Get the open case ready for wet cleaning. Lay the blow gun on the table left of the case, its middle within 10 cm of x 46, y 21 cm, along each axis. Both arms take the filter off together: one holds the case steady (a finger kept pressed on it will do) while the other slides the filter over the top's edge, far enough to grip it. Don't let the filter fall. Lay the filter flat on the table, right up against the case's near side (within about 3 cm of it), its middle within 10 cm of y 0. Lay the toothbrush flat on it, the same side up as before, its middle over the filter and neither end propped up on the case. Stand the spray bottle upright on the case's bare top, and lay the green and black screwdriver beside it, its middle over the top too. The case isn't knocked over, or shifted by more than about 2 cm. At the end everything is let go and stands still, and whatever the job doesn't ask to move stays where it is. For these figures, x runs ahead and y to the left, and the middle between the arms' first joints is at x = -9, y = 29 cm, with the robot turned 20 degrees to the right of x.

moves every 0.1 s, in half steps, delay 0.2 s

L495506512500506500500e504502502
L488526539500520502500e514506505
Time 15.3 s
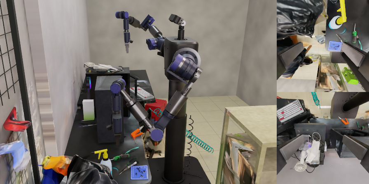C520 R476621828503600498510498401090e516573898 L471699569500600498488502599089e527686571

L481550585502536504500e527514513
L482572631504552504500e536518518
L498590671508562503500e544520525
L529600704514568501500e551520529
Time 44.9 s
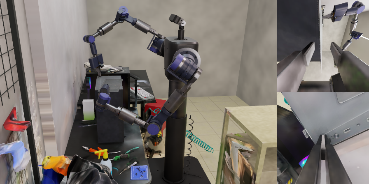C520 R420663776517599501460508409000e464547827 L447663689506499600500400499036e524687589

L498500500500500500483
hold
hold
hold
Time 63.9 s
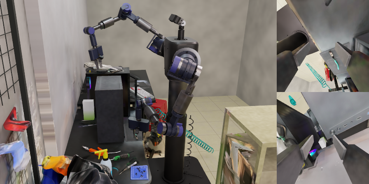C520 R420647782517599502460508409044e469541833 L501761687501598518406494533058e536690590

L360436280469528525500e425456366
L352404241461532526500e423434347
L361372230455530526500e430414340
L386354243454528521500e445400350
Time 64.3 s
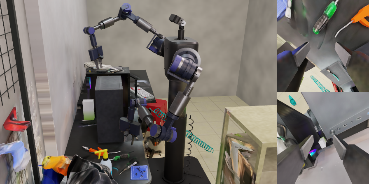C520 R420647782517599502460508409044e469541833 L474748643485599497417489555058e525681569

L421356277458524518500e467402370
L449376328467516513500e484418398
L474424397479508506500e494448441
L492472463494502503500e500480478
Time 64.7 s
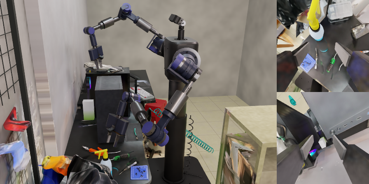C520 R420647782517599502460508409044e469541833 L455717593469590470430499571058e516664542

L499494494
hold
hold
hold
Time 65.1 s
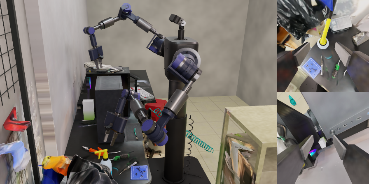C520 R420647782517599502460508409044e469541833 L455714591468590469430500572058e515660538

L498512498500496500500
L494522495500490500500
L493526493500488498500
L492526495500490498500
L492526495500490500500e508522517
L494520495500492500500e510522515
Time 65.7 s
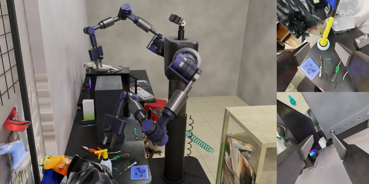C520 R420647782517599502460508409044e469541833 L453720589471590467425500566058e516662539

L496520496500494500500
L495524493
L495526491500496500500
L495526491500494500500
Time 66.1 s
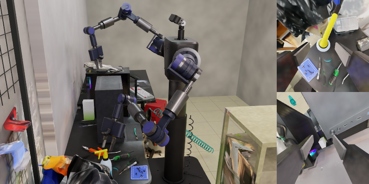C520 R420647782517599502460508409044e469541833 L452724588473590466422500563058e517665541

L493526491
L493526491500496500500
L495518493e505510509
L498510496
